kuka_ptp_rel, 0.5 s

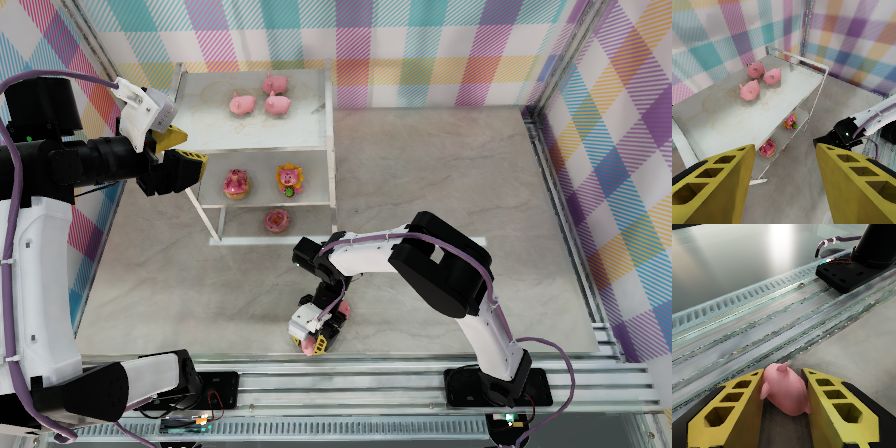R joints 57 125 75 -45 -53 -96, 87 68 14, -70 40 -59, 50 86 -1, 35. L joints 8 73 97 -70 47 37, 293 223 391, 57 -65 -50, -75 -66 0, 58. Camera -107 1 854, 50 1 -87, -1 -100 -1

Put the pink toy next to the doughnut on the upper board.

R: PTP_REL {A1 -1.23, A2 -5.28, A3 6.08, A4 -12.93, A5 0.15, A6 -2.26}
R: GRIP(28.7)
L: PTP_REL {A1 7.45, A2 -12.34, A3 -18.57, A4 6.48, A5 4.34, A6 1.34}
L: GRIP(58.6)
